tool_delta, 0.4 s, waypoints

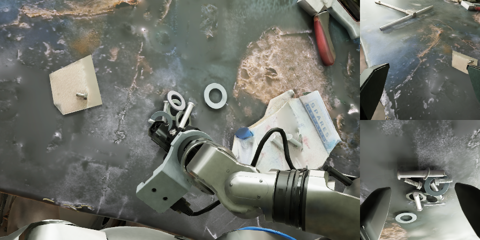R 264 661 36, 6 98 19, -81 -6 58, 67. L -66 569 114, 70 28 65, 69 -4 -72, 82. Camera 705, 39 92 10, 92 -39 0

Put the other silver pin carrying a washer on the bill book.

R504498532501500500501 L500500500500500500501
